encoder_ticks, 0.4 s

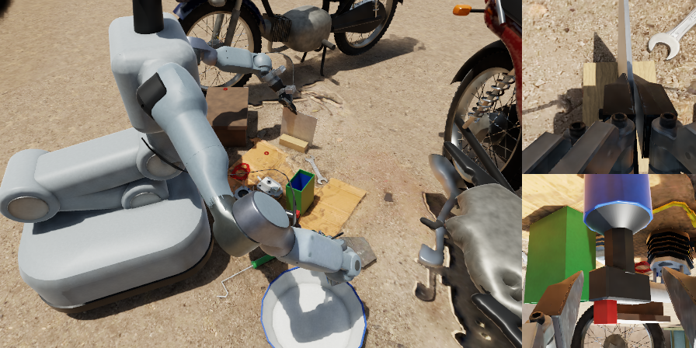R joints -29 22 -48 65 -146 -39 54, 333 -329 177, 5 78 -63, -100 1 -7, 54. L joints 27 -45 10 -50 -19 10 51, 616 335 198, 45 -50 -74, -76 -65 -2, 3. Camera -20 -871 1109, 24 66 -71, 94 -35 0
1723,2303,1499,2786,391,1605,2662,54,2359,1531,2158,1477,1828,2159,2629,3

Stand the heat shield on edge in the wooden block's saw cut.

1723,2303,1499,2786,391,1605,2662,55,2366,1524,2155,1493,1825,2144,2623,0
